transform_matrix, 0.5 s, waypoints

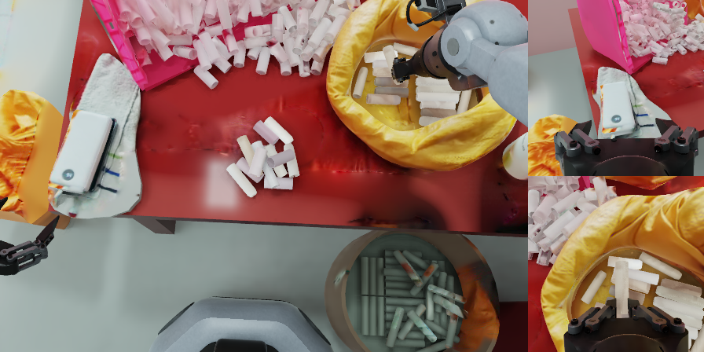R 610 -282 80, 31 11 -94, 31 -95 -1, 16. L 306 329 146, 79 -21 -57, -27 -96 -3, 90. Camera 176 -51 907, 26 1 -97, 5 -100 0
right matrix: 0.898 0.307 0.315 0.610 0.287 -0.952 0.109 -0.282 0.333 -0.007 -0.943 0.080; gripper: 0.016
left matrix: 0.543 -0.273 0.795 0.306 -0.178 -0.962 -0.209 0.329 0.821 -0.028 -0.570 0.146; gripper: 0.090

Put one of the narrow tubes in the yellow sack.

right matrix: 0.917 0.235 0.322 0.620 0.221 -0.972 0.080 -0.304 0.332 -0.002 -0.943 0.046; gripper: 0.031
